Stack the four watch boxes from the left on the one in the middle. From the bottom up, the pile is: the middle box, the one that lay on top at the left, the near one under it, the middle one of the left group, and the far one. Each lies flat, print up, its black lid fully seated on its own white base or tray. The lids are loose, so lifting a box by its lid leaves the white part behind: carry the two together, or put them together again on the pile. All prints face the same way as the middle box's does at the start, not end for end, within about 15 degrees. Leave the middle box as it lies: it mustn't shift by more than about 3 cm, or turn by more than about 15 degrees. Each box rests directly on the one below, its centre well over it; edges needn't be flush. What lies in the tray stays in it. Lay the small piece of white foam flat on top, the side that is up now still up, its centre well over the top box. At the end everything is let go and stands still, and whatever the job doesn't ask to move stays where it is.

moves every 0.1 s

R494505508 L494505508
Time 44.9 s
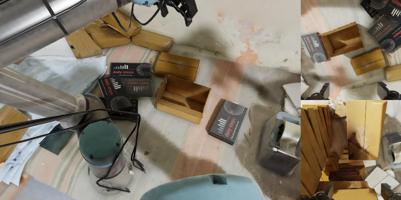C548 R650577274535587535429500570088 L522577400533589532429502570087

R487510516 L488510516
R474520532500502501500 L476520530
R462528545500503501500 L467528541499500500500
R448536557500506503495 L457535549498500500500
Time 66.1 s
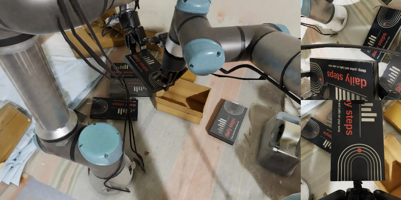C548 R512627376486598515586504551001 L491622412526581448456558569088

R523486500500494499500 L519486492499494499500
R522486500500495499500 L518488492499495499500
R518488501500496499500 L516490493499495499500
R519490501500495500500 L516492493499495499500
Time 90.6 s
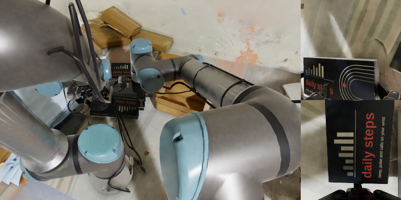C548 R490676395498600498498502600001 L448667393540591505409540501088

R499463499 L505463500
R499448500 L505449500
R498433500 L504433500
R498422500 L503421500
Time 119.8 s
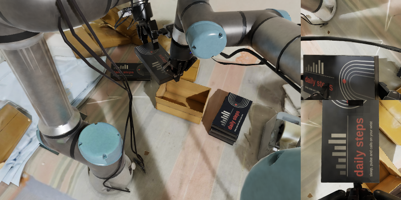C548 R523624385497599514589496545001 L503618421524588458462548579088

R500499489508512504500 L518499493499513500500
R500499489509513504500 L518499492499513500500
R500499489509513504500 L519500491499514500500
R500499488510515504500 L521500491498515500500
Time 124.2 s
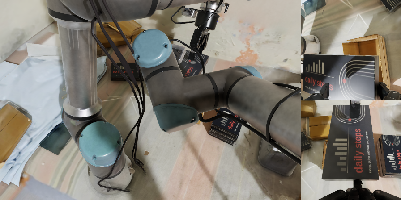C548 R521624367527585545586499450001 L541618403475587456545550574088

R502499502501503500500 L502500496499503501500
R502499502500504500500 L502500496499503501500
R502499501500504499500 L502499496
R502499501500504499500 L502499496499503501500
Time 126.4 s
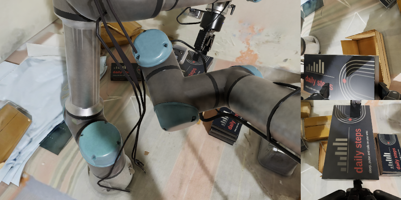C548 R524625367529585543584498446001 L545619401473586457547550572088

R555508490 L551509486
R564511488 L560512484
R570515487 L565515482
R572517486 L568518481
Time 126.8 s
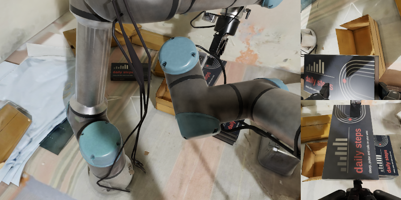C548 R535627364529585543584498446001 L557621398473586457547550572088

R573522485 L569522481
R572524485 L569526481
R570530486 L567531481
R568534486 L565536481
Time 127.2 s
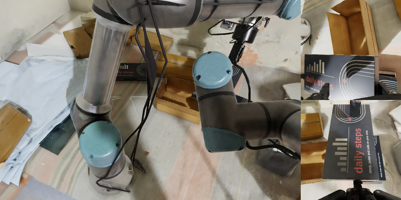C548 R554634360529585543584498446001 L575628394473586457547550572088

R563541487 L559543483
R559547488 L555549483
R548554490 L545557486
R540561493 L536563488
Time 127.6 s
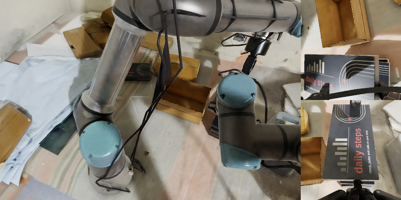C548 R567645357529585543584498446001 L589639391473586457548550572088

R528557495 L524559490
R519552497 L515553492
R512541498 L508543494
R507532500 L503534495
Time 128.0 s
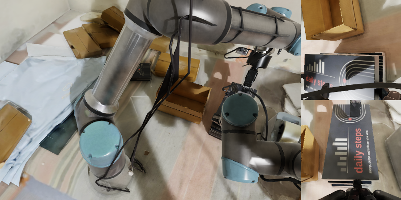C548 R572658355529585543584498446001 L594652390474587457548550572088

R505523500 L501525496
R504517501 L500519496
R503510501 L499512496
R503506501 L499508496
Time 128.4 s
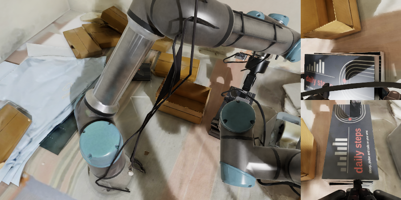C548 R573663355529585543584498446001 L594657390474587457548550572088

R503503501 L499504496
R503501501 L499502496
R503500501 L499502496
R502499501 L499501496
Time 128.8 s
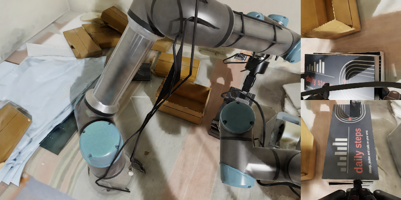C548 R573664355529585543584498446001 L594657390473586457548550572088

R502499501 L499501496
R502499501 L499501496
R502499501 L500501499
R501499500 L501501501
R500498498 L503500503
R499497496 L504498506
R498491495 L505492507
R497486494 L505486508
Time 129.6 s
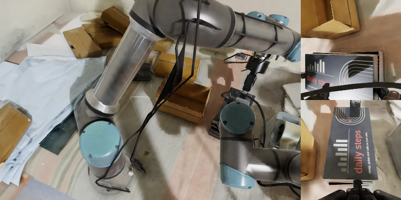C548 R573663355530585544584499446001 L595657390473586457547551572087

R497475494 L504474507
R498465494 L503464506
R494452500 L495452507501499500500
R490443506501499500500 L487442510
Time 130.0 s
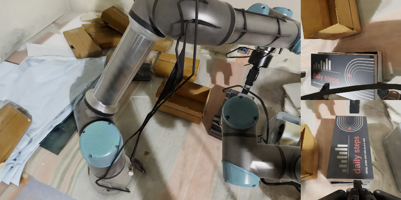C548 R572655354530585543584498446001 L596650392473586457547551572087

R476440521501495501500 L465438520504495498500
R463440533501492501500 L445439529505492498500
R450448545502488501500 L426448538507489497500
R440456554502486501500 L412457543508487498500
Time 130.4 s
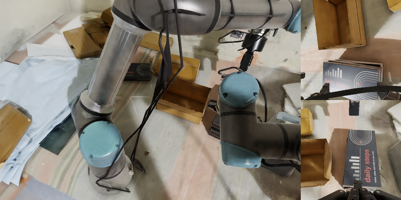C548 R564641361526585546587500451001 L585636398476588459544548576087

R433467560502485501500 L403468547509485498500
R429476563502484501500 L399476549509484498500
R425484566501484501500 L396484550509484498500
R423490568501484501500 L395489551510484498500
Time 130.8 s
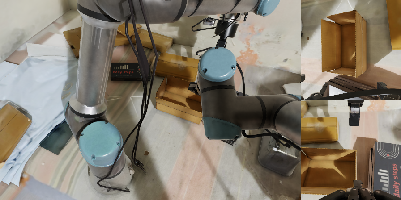C548 R548634376519584550593501462001 L561630411483591462534541585087

R421495569501484502500 L395494551510484499500
R420499570501484502500 L394498551510484499500
R418504571501484502500 L394502551510484499500
R417507572502483502500 L394505550509484499500
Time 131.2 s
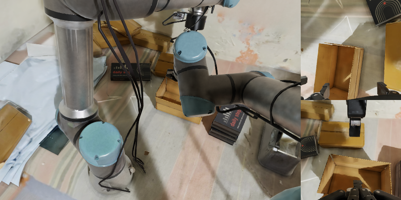C548 R531633391512584553596503474001 L539629422488594467524535591087

R416511572502483502500 L395509550509484500500
R415514573501483501500 L395512550509484500500
R414520573501484501500 L396517551509484501500
R413524573501484501500 L396521551509484501500
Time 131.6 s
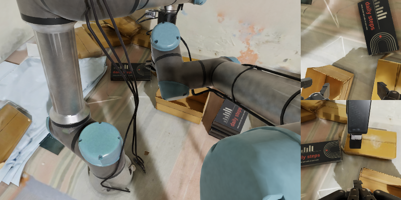C548 R509636411502583556599504489001 L511632436492596474510527596087

R413531571501485501500 L398529551508485501500
R413538569501486501500 L400535551507485501500
R421547561500488501500 L411545546505488501500
R429555553500490501500 L421552542504490501500
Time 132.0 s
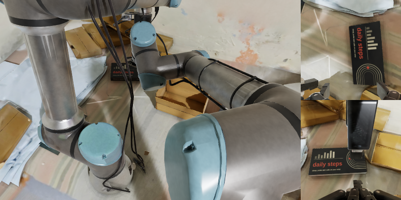C548 R491642426496583556600505500001 L490639447494598479499521598087

R447556538500493501500 L441553531502493501500
R463555526500496500500 L458552522501496500500
R478541515 L474539513
R488527508 L486526507
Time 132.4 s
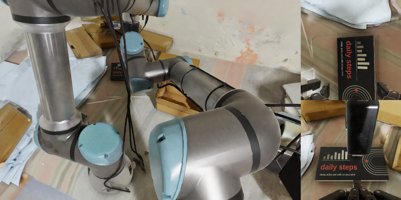C548 R478655435492583556600506505001 L477651455495598480494519598087

R494516504 L493514504
R497509502 L496507502
R499505501 L498503501
R500503501 L499502500
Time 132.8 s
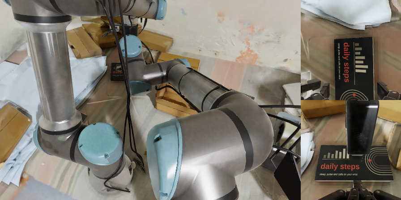C548 R477659436492583556600506506001 L475654456495598480494519598087

R500502501
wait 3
R500508501 L499507499
R499515502 L498514499
R499525503 L497524500501500499500
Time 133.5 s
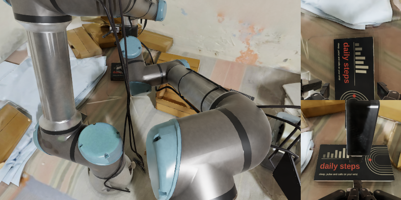C548 R477661437492583556600506506001 L475656456495598480494519598087

R498532505500500498500 L497532501
R498536505 L497536503
R498537505 L497537503
R498533505 L498533503
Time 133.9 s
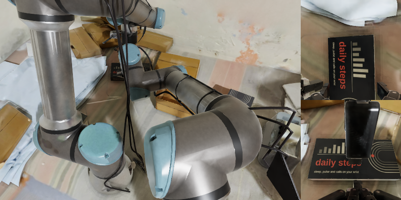C548 R476669438493583556600504505001 L474664456496598481494519598087

R499528504 L498528503
R499519505 L499519501
R500511505 L500512498
R500505506 L500507496
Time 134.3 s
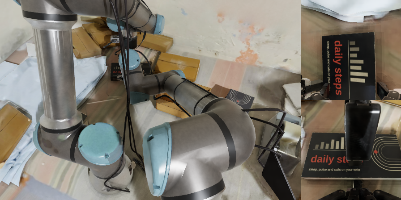C548 R476674439494583556600504505001 L474669456496598481494519598087

R500502507 L500504494
R500501505 L501502495
R501501504 L501500497
R501500503 L501500497
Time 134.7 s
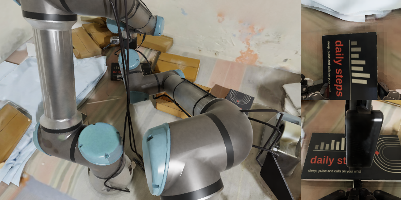C548 R476674440494583556600504506001 L474670456496598482494518598088

R501499502 L501500496
R501499502 L501500497
R501499501 L501500497
R501499501 L501500497
R501499501 L501500497
L501499497
L501498497
L501494496
L501490495
L501485494
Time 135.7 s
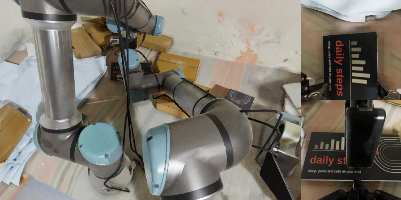C548 R476675440494583555600504506001 L474669456496598482494518598088

R501499501 L502483492
R502499501 L502481491
R502498500 L502481489
R502498498 L502485487
